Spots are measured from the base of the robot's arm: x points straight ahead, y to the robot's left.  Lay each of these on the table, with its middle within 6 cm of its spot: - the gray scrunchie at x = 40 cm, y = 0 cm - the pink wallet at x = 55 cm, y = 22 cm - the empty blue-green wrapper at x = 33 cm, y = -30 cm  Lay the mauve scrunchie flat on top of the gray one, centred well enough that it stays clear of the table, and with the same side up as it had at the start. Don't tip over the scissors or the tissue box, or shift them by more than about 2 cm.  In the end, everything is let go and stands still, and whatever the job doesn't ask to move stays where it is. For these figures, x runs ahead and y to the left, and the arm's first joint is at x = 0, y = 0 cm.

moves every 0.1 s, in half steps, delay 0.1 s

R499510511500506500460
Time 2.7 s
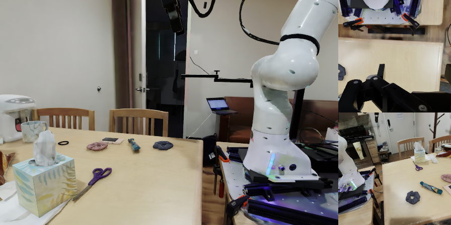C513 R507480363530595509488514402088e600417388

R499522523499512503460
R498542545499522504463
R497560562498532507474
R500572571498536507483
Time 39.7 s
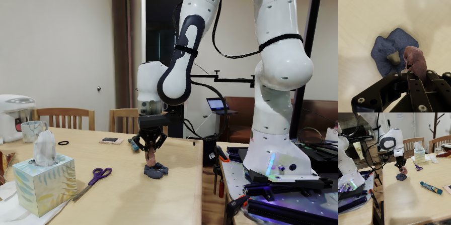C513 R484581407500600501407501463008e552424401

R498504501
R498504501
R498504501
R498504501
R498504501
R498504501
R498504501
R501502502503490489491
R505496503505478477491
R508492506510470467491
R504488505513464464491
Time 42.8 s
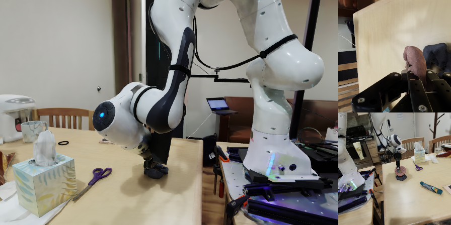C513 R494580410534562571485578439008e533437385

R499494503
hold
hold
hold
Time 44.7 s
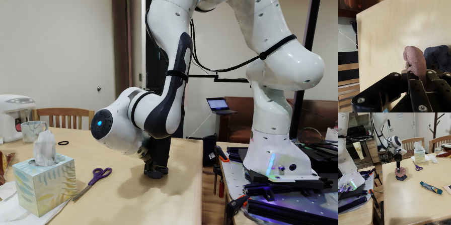C513 R495582411536559572489580441008e530440384

R494518496497502505491
R494514496498502507491
R495510497498500507491
R497508499
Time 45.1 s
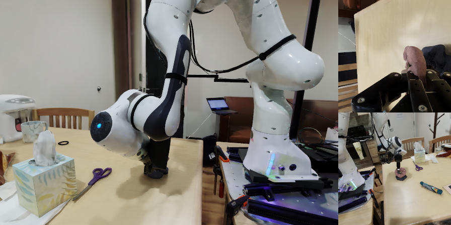C513 R494584411536560572487579440008e529441384

hold
hold
hold
R503498503
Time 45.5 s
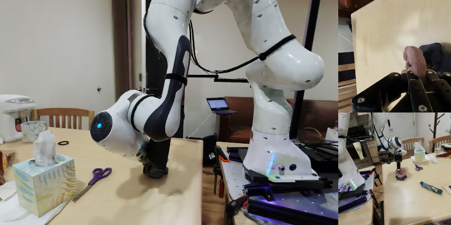C513 R494584410535561571486579440008e529441384

R503498503
R503498501
hold
hold
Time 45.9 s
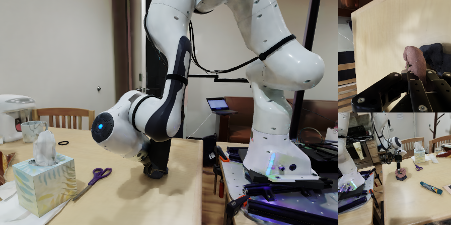C513 R494585410534560572486579440008e529441384

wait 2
R499496498500500500529
R499496498500500500529
R499496498500500500528
R499496498500502500519
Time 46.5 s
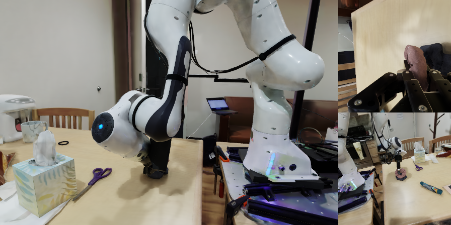C513 R494585410534560572486579440028e529441384

R499496498500502500510
hold
R497498491
R494498481
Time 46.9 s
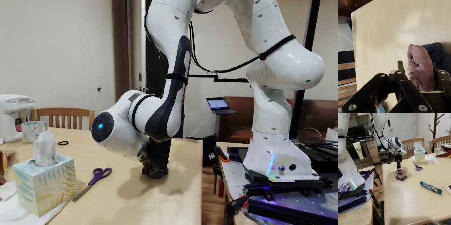C513 R494584410534561572486579440038e529441384

R491498472
R486498463
R484498459
R486498456
